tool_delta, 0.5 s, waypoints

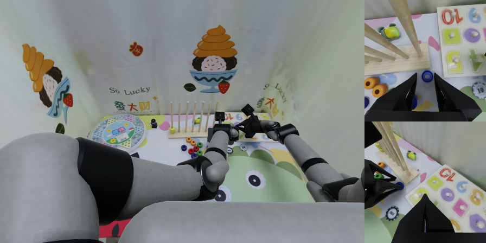R 275 611 547, -57 62 54, 69 1 72, 0. L 168 650 515, 5 82 57, 100 1 -9, 39. Base. Camera 682, 0 72 69, 100 0 0

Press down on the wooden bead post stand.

R508502499500502498500 L495500512500501500497 B500500500
